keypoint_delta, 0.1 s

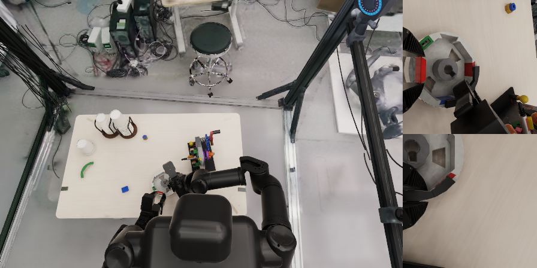R -152 1270 271, -26 87 42, 86 0 52, 14. L -220 1232 169, 16 71 69, 97 0 -24, 34. Camera 1288, -1 93 38, 100 1 0

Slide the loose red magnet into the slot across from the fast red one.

R500500500512500507488500493 L500502500466500508533500492
